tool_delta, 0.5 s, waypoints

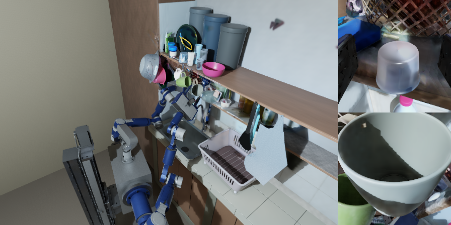R 156 609 1109, 49 -29 82, 65 75 -12, 86. L 144 737 1483, 59 21 78, 79 1 -61, 59. Base. Head 12 15. Camera 765, 0 56 83, 100 0 0

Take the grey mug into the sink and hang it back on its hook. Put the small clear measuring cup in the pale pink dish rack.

R497500520500500500495 L500501509501500501490 B500500500
